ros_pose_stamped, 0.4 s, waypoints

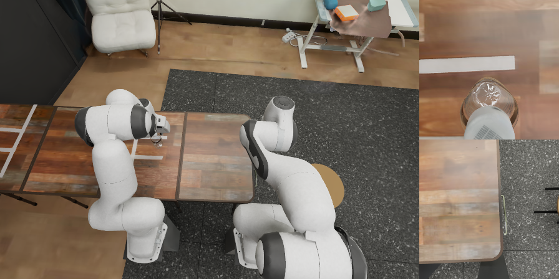R 326 -253 446, -2 2 -100, -4 -100 -2, 78. L 498 296 170, 0 0 -100, -1 -100 0, 78. Camera -142 -31 1355, 46 1 -89, 4 -100 2
right_pose: {position: {x: 0.3261, y: -0.2535, z: 0.4462}, orientation: {x: -1.000, y: 0.020, z: 0.010, w: 0.010}}
right_gripper: {position: 0.0780}
left_pose: {position: {x: 0.4981, y: 0.2961, z: 0.1695}, orientation: {x: 1.000, y: -0.005, z: -0.002, w: 0.001}}
left_gripper: {position: 0.0780}

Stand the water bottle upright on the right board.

left_pose: {position: {x: 0.5034, y: 0.2958, z: 0.1543}, orientation: {x: 1.000, y: -0.002, z: -0.002, w: 0.001}}
left_gripper: {position: 0.0714}
